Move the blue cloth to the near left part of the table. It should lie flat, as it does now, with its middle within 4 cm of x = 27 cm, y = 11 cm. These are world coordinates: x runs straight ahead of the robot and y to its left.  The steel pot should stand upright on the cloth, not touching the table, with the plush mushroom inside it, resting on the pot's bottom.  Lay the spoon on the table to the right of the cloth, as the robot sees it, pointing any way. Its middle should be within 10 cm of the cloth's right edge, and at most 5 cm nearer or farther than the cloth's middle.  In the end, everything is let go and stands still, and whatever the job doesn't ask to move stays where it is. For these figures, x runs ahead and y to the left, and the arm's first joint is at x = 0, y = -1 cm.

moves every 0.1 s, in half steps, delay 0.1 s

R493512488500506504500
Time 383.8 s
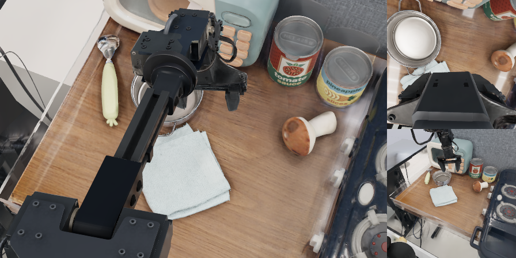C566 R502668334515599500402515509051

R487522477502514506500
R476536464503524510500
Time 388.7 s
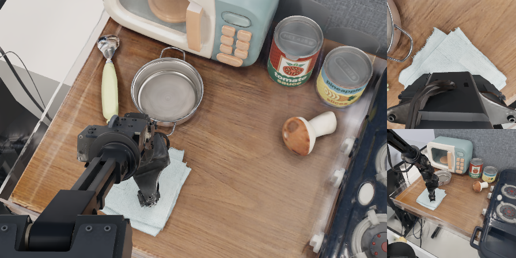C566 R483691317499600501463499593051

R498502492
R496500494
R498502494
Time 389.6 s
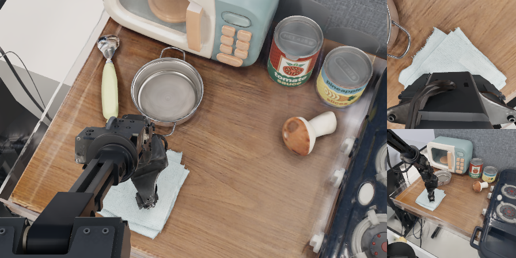C566 R482690316499600499463501593051

R493442550504488498500
R491458556506474500500
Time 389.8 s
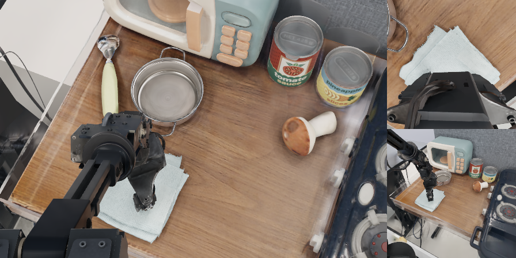C566 R481686316499600496461504592051

R493474548506464500500
R493484544506462500494
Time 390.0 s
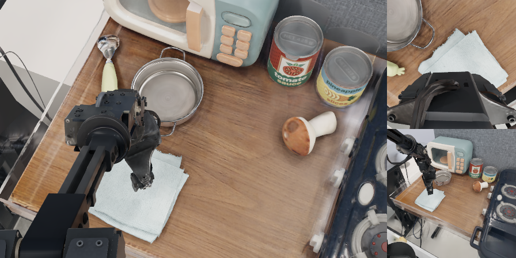C566 R480683321499600498451502587051

R491488546504460500494
R489490547502460500494
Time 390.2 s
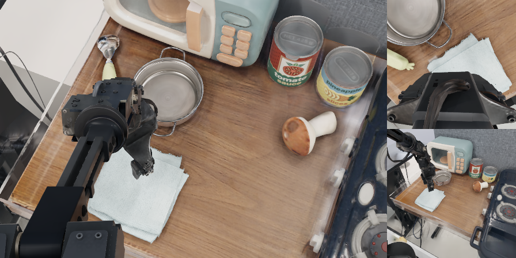C566 R479682324500600498439501579048

R489490551502460500500
R489492553502462500500
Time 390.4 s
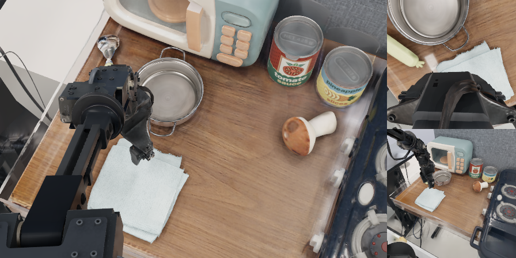C566 R477682328500600498428501569044

R489492555502462500500
R486492557504460500494
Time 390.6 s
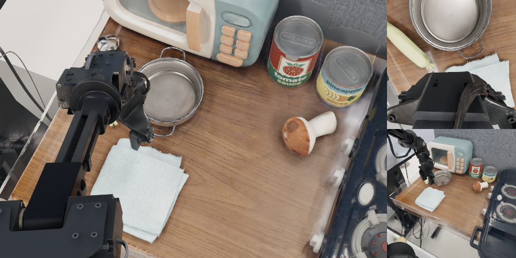C566 R476681332501600498419502558044

R487492555504460500494
R487492553502462502494
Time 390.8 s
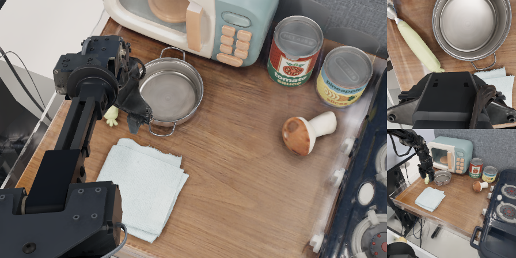C566 R474681337502600499411502546040

R489492551502462502500
R489494545504462502500
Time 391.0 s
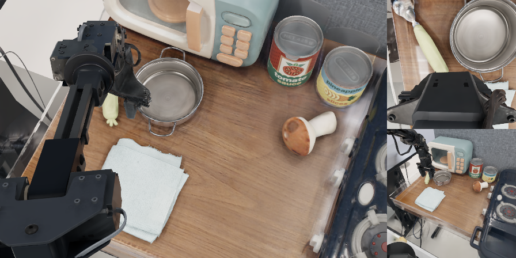C566 R472681341502600499406502533037

R489494543504460502500
R490494537502460502495
